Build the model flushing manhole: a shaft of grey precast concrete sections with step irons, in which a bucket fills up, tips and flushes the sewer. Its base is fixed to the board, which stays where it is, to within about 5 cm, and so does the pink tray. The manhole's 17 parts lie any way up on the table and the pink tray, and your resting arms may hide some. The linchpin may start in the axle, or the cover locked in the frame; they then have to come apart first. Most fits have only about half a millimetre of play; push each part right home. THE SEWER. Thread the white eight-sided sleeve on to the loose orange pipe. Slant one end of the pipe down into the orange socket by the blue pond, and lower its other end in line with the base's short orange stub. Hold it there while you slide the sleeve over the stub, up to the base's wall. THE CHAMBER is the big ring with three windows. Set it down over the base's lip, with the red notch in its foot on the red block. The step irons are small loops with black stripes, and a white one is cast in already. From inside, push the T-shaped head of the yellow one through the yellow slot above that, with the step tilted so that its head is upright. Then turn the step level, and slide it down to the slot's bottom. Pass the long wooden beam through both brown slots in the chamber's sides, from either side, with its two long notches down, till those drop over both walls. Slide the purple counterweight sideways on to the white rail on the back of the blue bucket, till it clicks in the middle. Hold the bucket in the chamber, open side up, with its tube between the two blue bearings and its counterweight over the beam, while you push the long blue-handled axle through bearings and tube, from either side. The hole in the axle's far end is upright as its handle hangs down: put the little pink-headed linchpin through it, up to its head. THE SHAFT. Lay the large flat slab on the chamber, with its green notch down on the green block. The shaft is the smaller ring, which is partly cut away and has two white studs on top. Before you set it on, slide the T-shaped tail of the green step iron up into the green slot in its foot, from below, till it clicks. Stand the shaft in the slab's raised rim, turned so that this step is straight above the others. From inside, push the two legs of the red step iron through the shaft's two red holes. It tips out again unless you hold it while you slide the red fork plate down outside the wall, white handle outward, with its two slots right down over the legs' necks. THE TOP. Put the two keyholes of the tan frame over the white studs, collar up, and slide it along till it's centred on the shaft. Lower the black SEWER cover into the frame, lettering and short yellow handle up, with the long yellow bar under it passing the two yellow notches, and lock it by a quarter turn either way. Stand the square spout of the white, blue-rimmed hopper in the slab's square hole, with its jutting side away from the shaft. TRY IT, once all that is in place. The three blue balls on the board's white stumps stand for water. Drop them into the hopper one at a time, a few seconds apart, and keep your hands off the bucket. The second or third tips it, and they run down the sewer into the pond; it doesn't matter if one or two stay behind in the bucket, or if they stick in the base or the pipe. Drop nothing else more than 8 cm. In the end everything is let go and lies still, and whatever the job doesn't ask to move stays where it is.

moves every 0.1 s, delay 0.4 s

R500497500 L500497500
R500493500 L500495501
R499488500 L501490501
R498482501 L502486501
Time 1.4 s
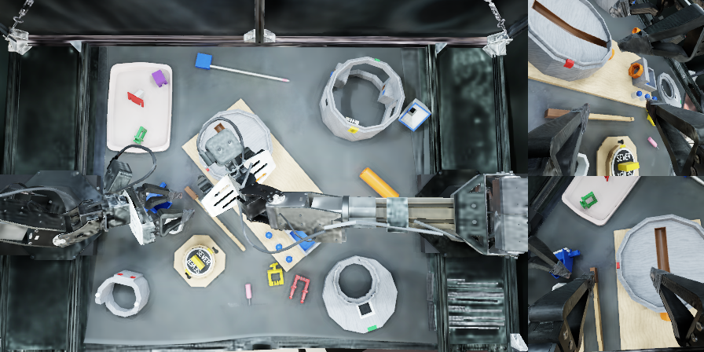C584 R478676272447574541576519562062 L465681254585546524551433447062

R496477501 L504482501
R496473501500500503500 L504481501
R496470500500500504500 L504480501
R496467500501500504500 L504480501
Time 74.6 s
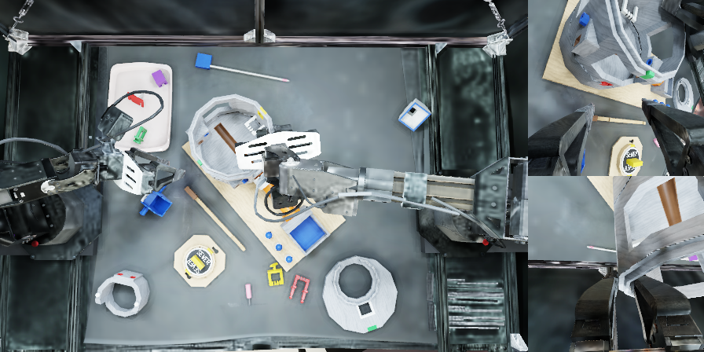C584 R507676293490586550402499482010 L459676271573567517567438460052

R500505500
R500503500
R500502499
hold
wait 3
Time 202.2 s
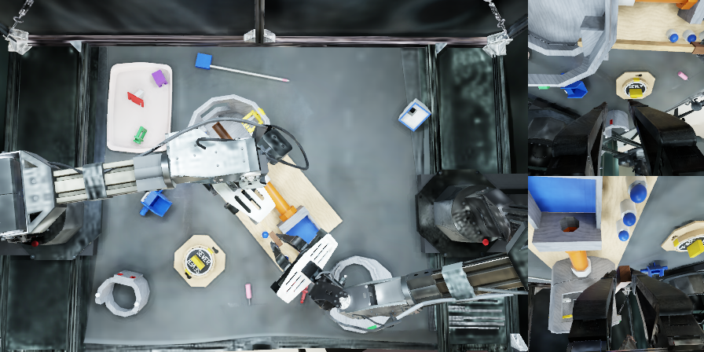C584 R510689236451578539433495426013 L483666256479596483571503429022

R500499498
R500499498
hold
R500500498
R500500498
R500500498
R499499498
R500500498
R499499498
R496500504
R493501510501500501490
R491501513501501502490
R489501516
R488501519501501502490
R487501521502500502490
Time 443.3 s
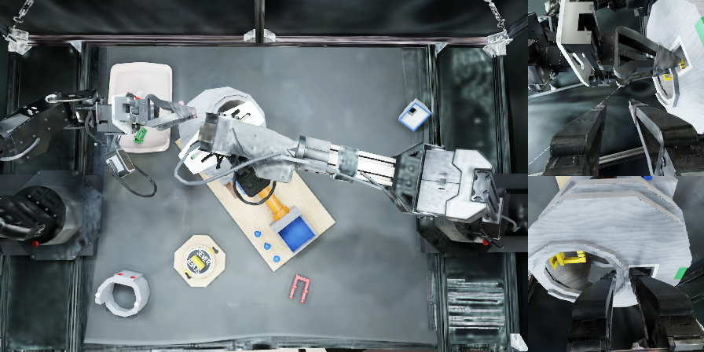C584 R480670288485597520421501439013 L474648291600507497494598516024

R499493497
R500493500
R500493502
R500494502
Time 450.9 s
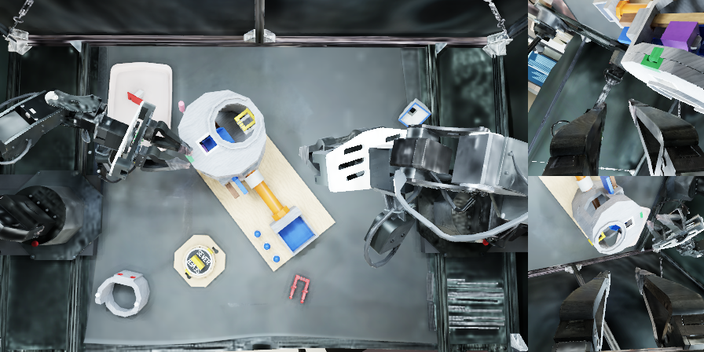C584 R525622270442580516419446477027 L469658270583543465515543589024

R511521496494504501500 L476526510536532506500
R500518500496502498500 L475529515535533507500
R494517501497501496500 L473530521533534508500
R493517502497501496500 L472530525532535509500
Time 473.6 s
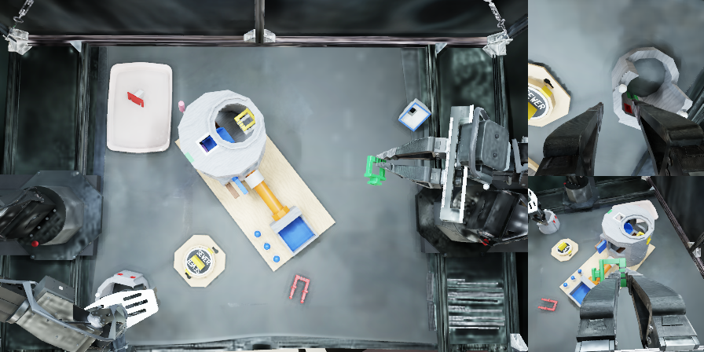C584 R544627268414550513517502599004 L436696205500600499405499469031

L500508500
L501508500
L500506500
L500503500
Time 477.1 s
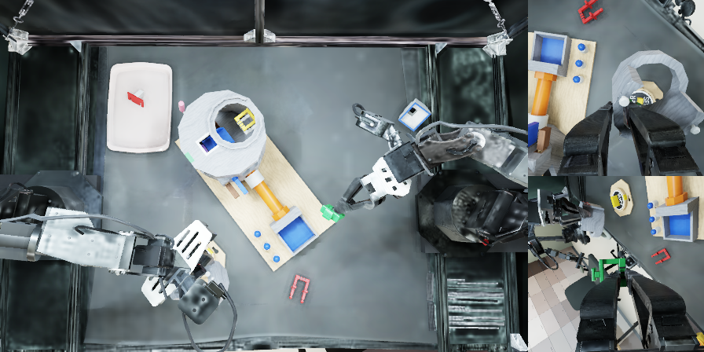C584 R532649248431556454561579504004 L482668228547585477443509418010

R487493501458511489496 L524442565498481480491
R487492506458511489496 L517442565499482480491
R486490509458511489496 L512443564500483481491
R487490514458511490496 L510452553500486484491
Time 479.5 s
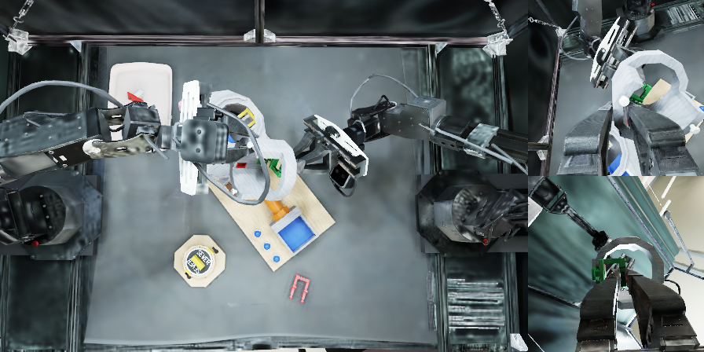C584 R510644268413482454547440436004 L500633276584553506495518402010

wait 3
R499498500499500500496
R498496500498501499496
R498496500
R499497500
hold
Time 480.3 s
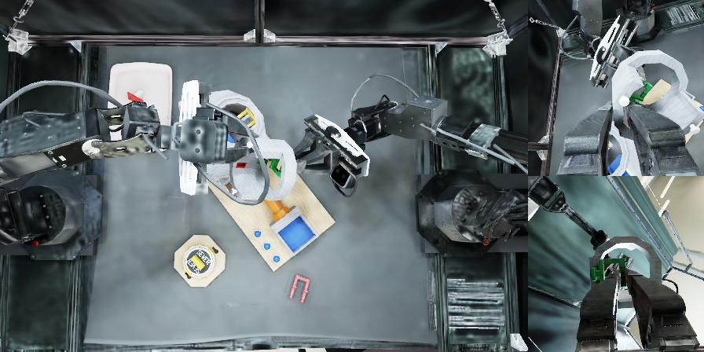C584 R510643267413481454547440436004 L500632276585553506495518402010

hold
hold
hold
R499500499
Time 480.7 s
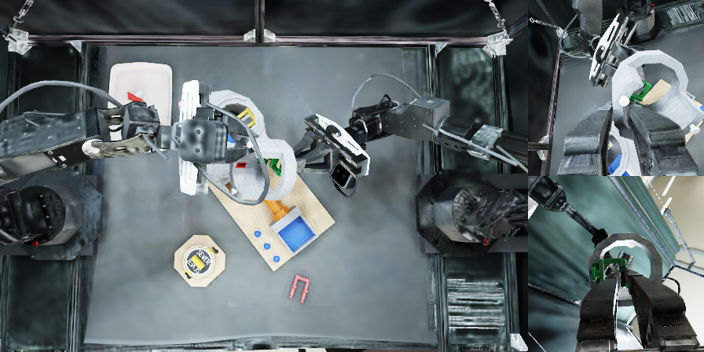C584 R510642268413481455546439436004 L500632276585553506495518402010

R498501498501499500496
R499502499
hold
R499503500
R499503500
R500503500
R500502500
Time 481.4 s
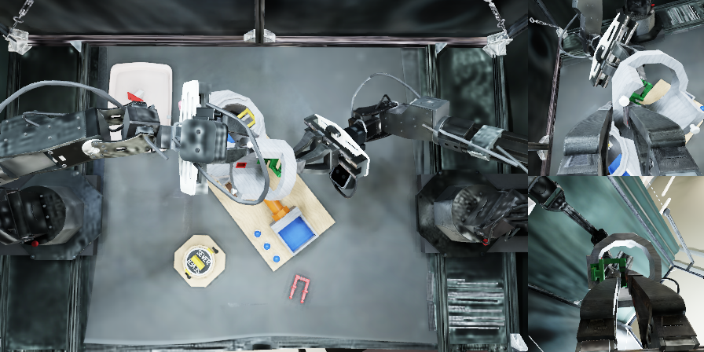C584 R510642267413481454547439436004 L500632276585553506495518402010

R499502500
hold
hold
hold
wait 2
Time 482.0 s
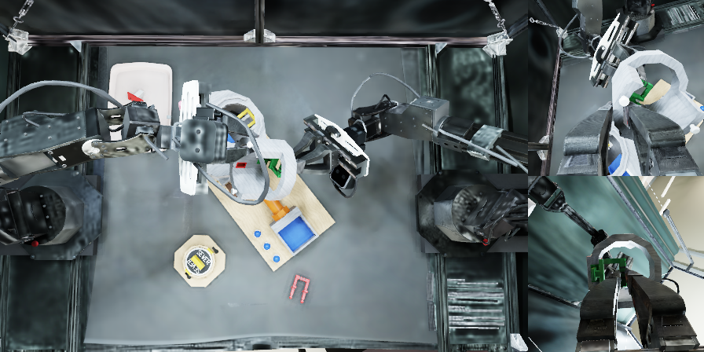C584 R510642267413482454547439436004 L500632276585553506495518402010

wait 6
R500500500
R499499500
R499498500
R498497500
R498497500
R499497499
R499497499
R499497500
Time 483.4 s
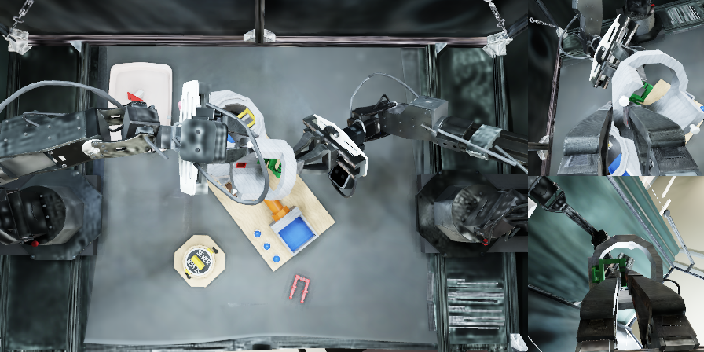C584 R509642267413482454547439436004 L500632276585553506495518402010

R498496500
R498496499
R498497499
R499497499
R499497499
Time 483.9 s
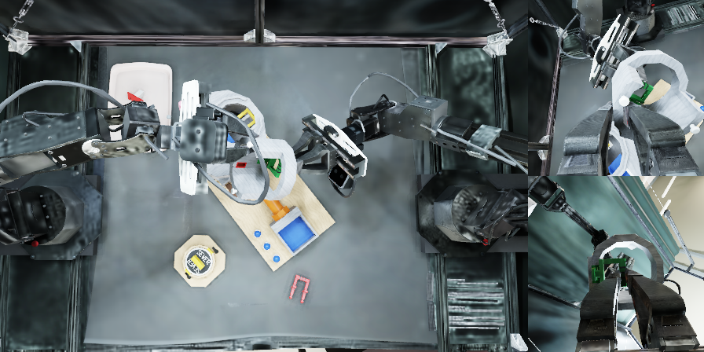C584 R509642268413482454547439436004 L500632277585553506495518402010

R500497499
R500499499
hold
R500498499
R498499499
R497498500
R496497499
R495498500499500500496
R495497500
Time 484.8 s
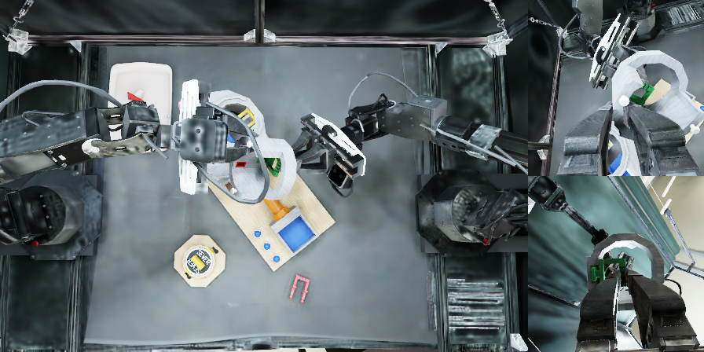C584 R508641267413482454546439436004 L500632277585553506495518402010

R495497500
R494497500
R494497500499501500496
R495499500
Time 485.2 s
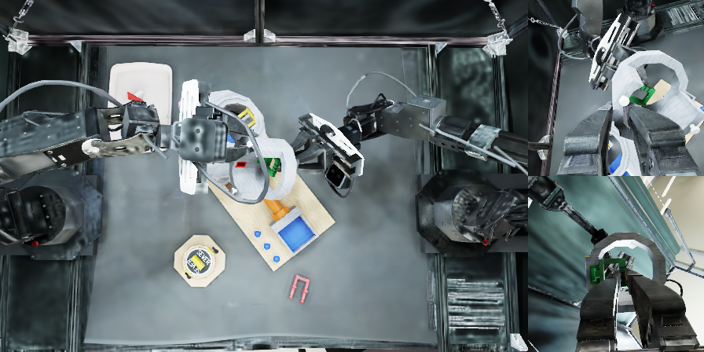C584 R507640267413481454546439436004 L500632277585553506495518402010

R498500500
hold
hold
hold
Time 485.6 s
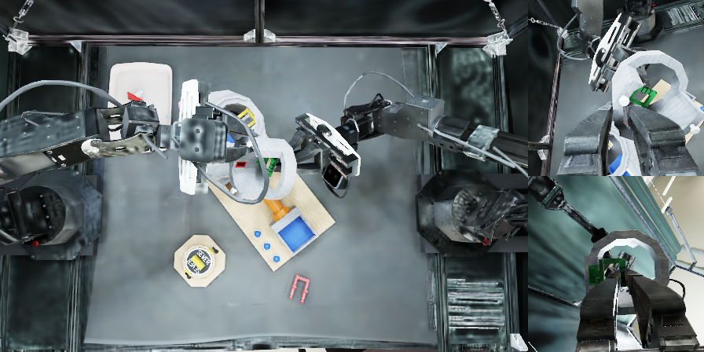C584 R505640267413481455546438436004 L500632277585553506495518402010

hold
hold
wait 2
R499500500500500501514
R499500500500500501512
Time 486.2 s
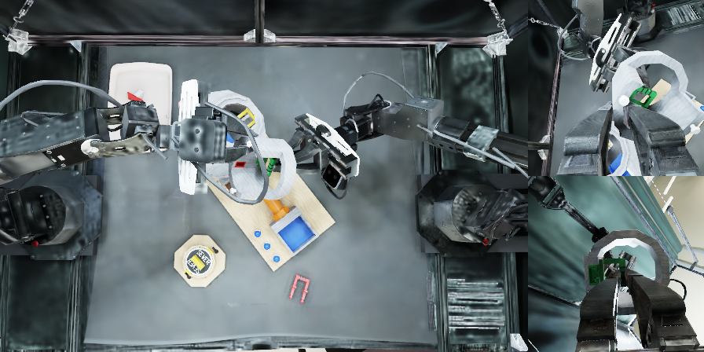C584 R505640267412481456546438436004 L500632277585553506495518402010

R500500500501500500508
R501501502
R501501502
R501500502
R506501504
R512501506
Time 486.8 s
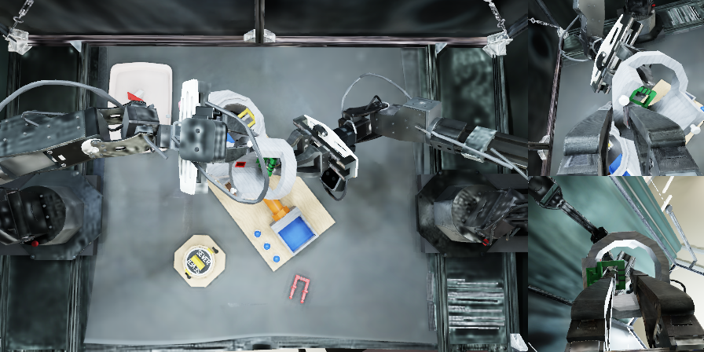C584 R505639267413481455546438437014 L500632277585553506495518402010

R515502508
R516503507
R515503507
R513504505
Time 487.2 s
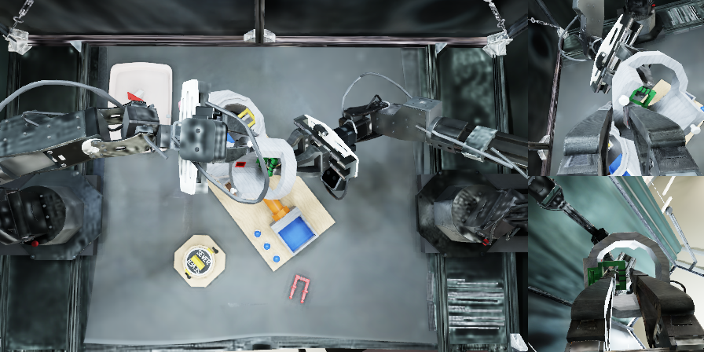C584 R506640268413481455546439436014 L500632277585553506496518402010

R510503502
R510502501
R510503501
R511504502
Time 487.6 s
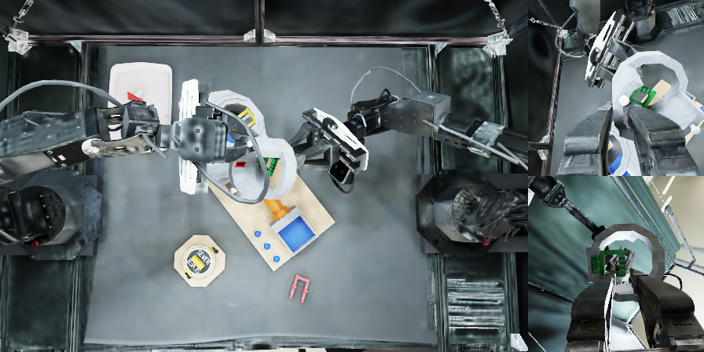C584 R510640270413481455546439436014 L500632277585553506496518402010

R510503502
R507502500
R505502499
R503502499
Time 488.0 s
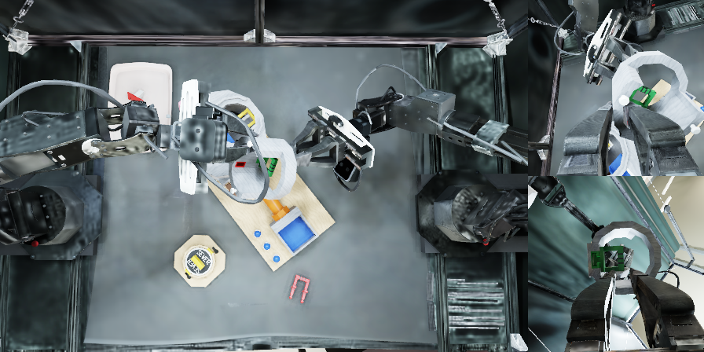C584 R512641272413481455546439436014 L500632277585553506495518402010

R503502499
R503502498
R503502498
R502502499
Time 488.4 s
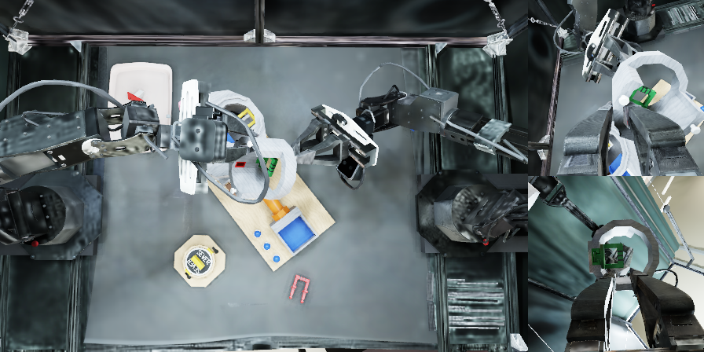C584 R513641272413481455547439436014 L500632277585553506495518402010

hold
hold
hold
hold
hold
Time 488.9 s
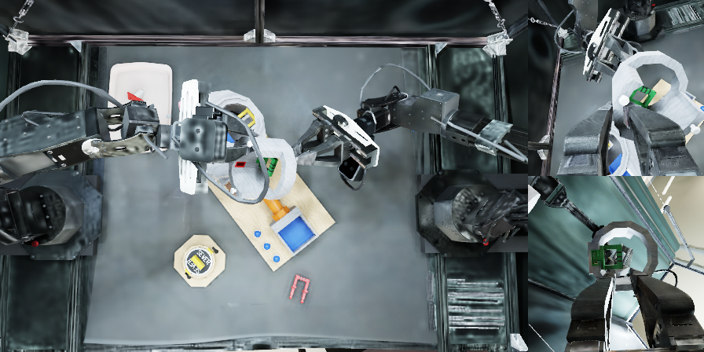C584 R514641272413481455546438436014 L500632277585553506495518402010

R500505496507498499500 L503501500504505503491
R500510493514497499500 L506504498509510506491
R501520490527494499500 L510503500516517511491
R502525488536491500500 L514504500521523514491
R504530492542488501500 L513506503523527516491
R506534495544486502500 L511508505524530517491
R508536502544485502500 L508509506523532518491
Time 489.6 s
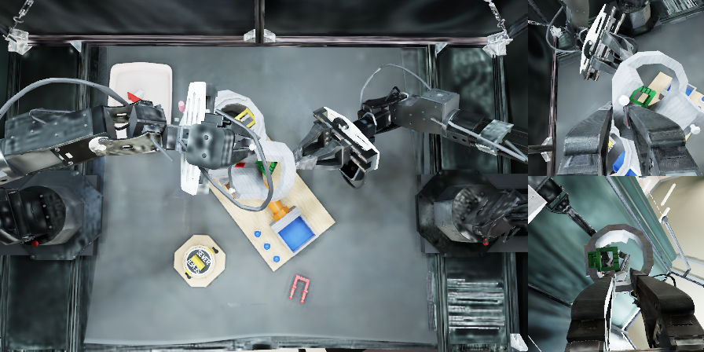C584 R515645269414490449548448429014 L502635276580560502482527405010

R510538507544484502500 L506509509522532518491
R511538514544482502500 L503509511521532518491
R512537519544481503500 L500509512520533519491
R510534526543481504500 L496509514518534519491
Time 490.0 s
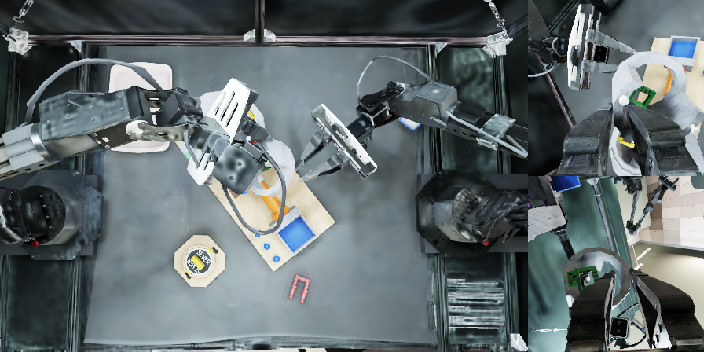C584 R518657265424518437562491422014 L506640277564577495442543431010

R508531531542480506500 L493509515516534520491
R501524536542480508500 L489507516514534521491
R494518540542480510500 L487507516512534522491
R485509543542481513500 L484509515509533521491
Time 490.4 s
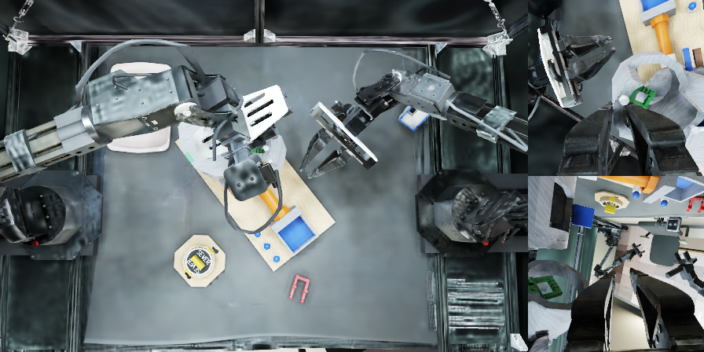C584 R523670269437548439578531445014 L506646281540591493411537474010

R478502544541481516500 L483510513506531521491
R471494543540482517500 L488510508503519513491
R467490542538483517500 L493509504502507506491
R470488533531486514500 L497503502
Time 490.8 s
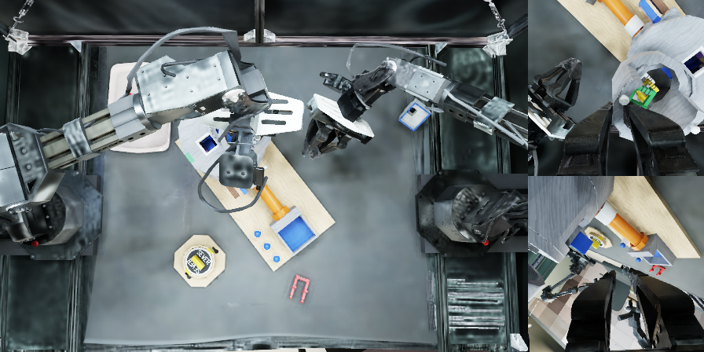C584 R524677281444568453580559489014 L503652286511599496403512521010

R474488525525489511500 L497500500
R483492515515494507500 L497497499
R489495508507497503500 L497496499
R492496504503499502500 L497496499
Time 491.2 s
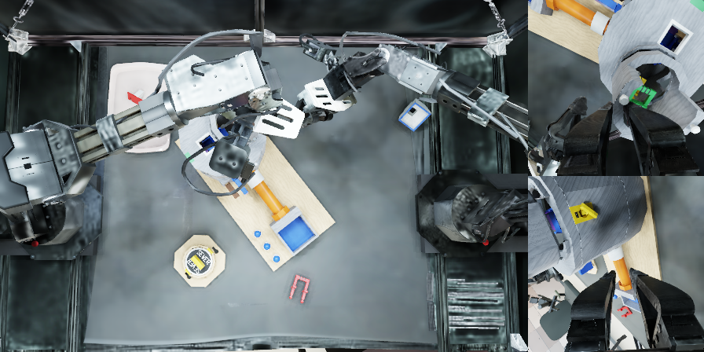C584 R515675295437573472564569534014 L500656289500600498407500536010

R493496503503499502500 L497496499
R493496502 L497496499
R493497502 L498495499
R495497501 L498495499
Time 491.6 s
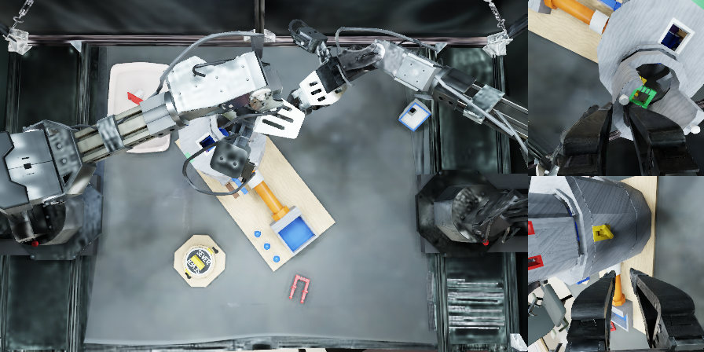C584 R513674298435572477559567544014 L500657289499600498407500536010

R496498501 L499495500
R498499501 L499496500
L500497500
hold
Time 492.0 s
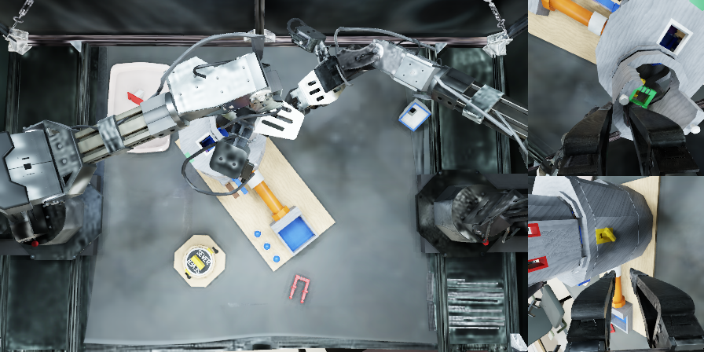C584 R512674298434572478558567546014 L500657289498600498407499537010

hold
hold
hold
L500500501
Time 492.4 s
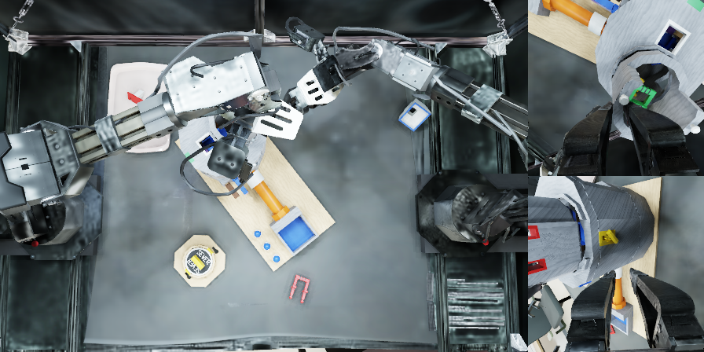C584 R511673299434572478558567546014 L499656289499600498407499537010

L500501502500500498491
hold
hold
L499503500
L499502500
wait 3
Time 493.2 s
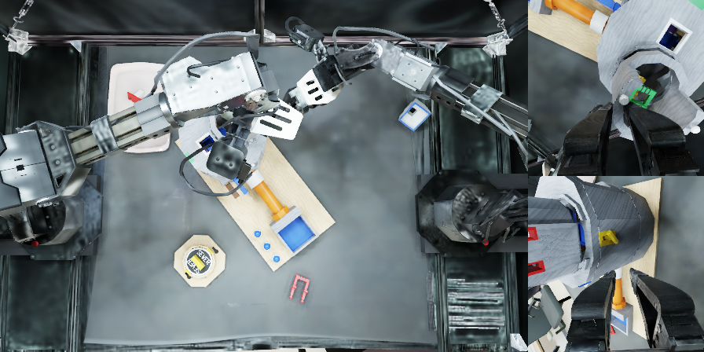C584 R511673299434572478558567546014 L500656289500600498407501537010

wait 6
L500501500
L500502501499499501491
L500502501
L500502501
L501502501
L502502501
L502502500
L501502500
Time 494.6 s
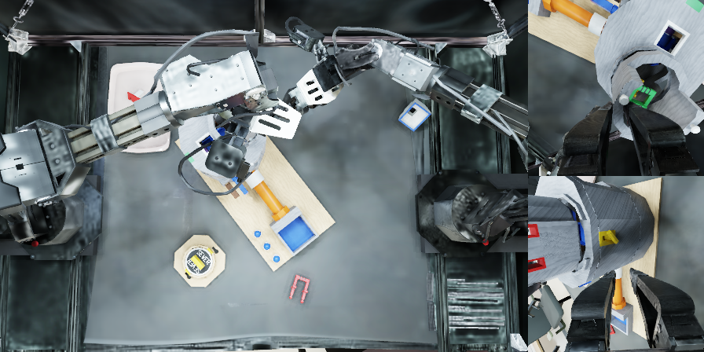C584 R511673298434572478558567546014 L499656289500600497407501537010

L500502500
hold
hold
hold
hold
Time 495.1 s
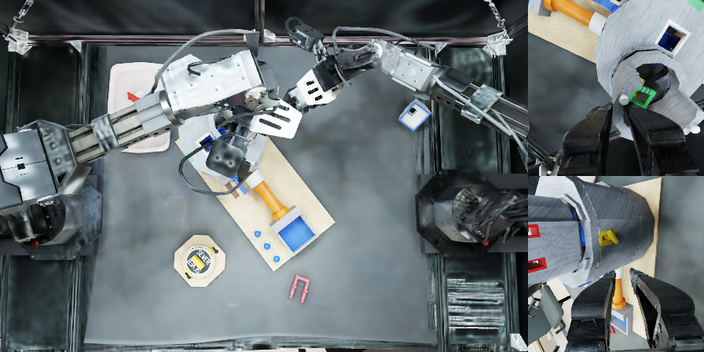C584 R511673298434572478558567546014 L499656289500600497407501537010

hold
L500501500
L501502499
L500503499
L499504499
L499505499
L499504499
L499503499
L498503499
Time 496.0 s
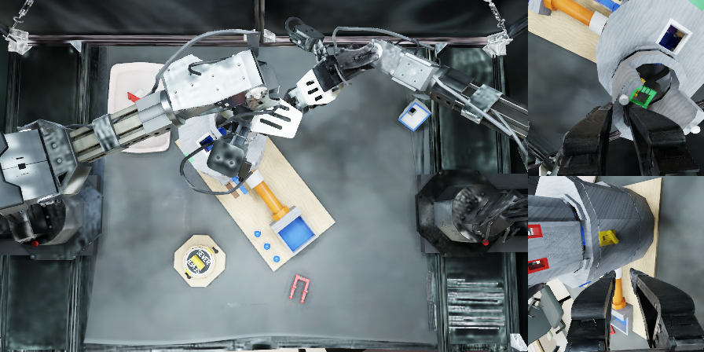C584 R511673298434572478558567546014 L500657289500600497407501536010

L498503498
L499502499
hold
hold
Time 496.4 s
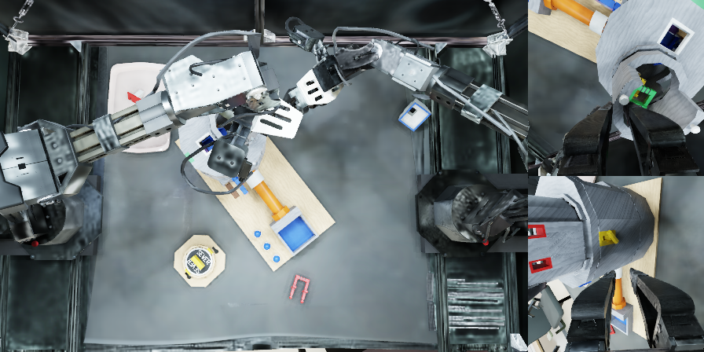C584 R511673298434572478558567546014 L500657289500600497407501536010

hold
hold
L500498499
L500498499
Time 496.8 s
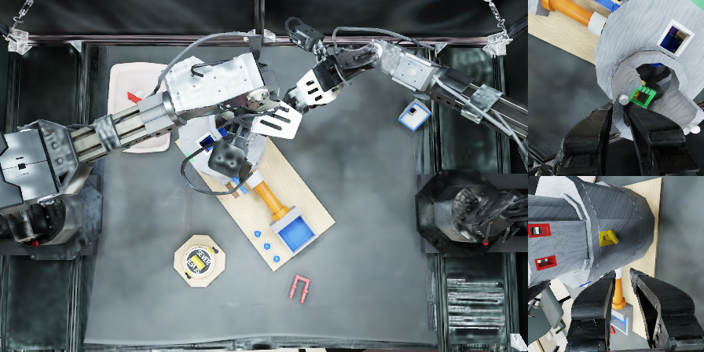C584 R511673298434572478558567546014 L499659289499600497407500536010

hold
hold
L500499500501501500516
L500498500501501500516
L500499500500500500513
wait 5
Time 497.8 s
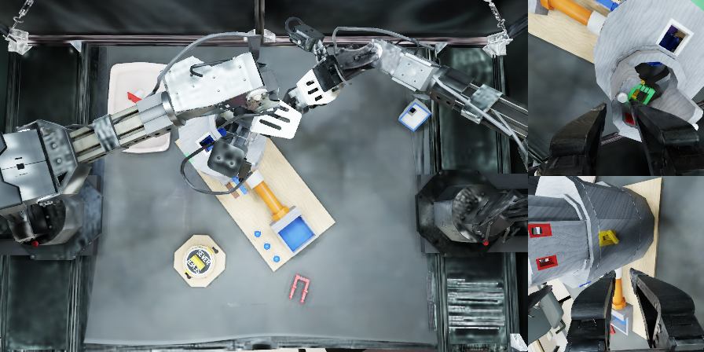C584 R511673298434572478558567546014 L499658289499600498407500536024

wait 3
L500490501500498500500
L499480504501496500500
R507490497505497499500 L489469510503484500537
R514480492511494499500 L480464516504472501537
R526460488521490498500 L472464521506462499523
R536449483527486497500 L466465524508458498506
R546444484532486496500 L464468524508457497500
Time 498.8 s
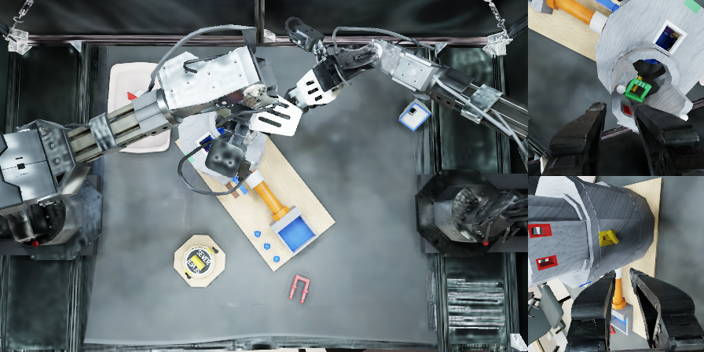C584 R512673298435573478558566548014 L498651289500600499404500529038

R552445487535488496500 L463474522507457498500
R556448491535491496500 L463480521507457498500
R558450493535493495500 L462484521507456498500
R559455496533496495500 L464495524505456499500
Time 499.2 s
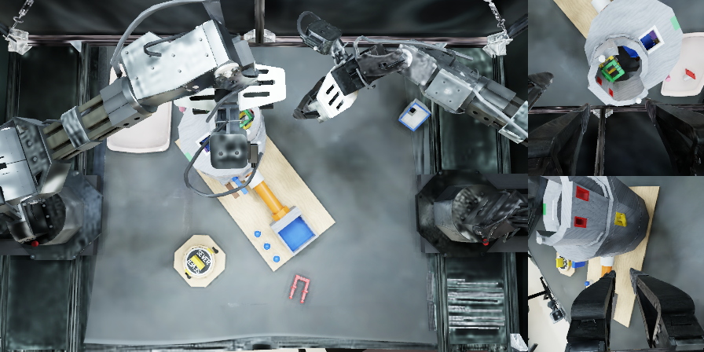C584 R522657294439579492550547573014 L489639296501600507402502480061

R558459499531498495500 L466507526503456500500
R547470501524500496500 L469527531500456503500
R537480502518501497500 L471542535497457505500
R520493502509501497500 L470555535494457507500
